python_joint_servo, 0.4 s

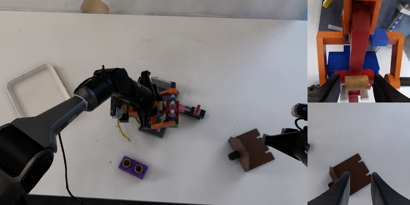R joints -10 50 -47 0 55 0, 228 -310 248, 59 -6 -80, -10 -100 0, 24. L joints -33 108 -76 -33 45 -102, 342 7 121, 12 -49 -86, 99 6 11, 39. Camera -1 -14 873, 43 4 -90, 6 -100 -2
right.servo_j([-0.167, 0.872, -0.813, 0.004, 0.967, 0.006])
right.gripper.move(0.024)
left.servo_j([-0.569, 1.882, -1.333, -0.584, 0.781, -1.781])
left.gripper.move(0.039)

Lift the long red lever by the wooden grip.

right.servo_j([-0.175, 0.859, -0.805, -0.021, 0.962, 0.005])
right.gripper.move(0.023)
left.servo_j([-0.574, 1.899, -1.336, -0.591, 0.769, -1.772])
left.gripper.move(0.040)
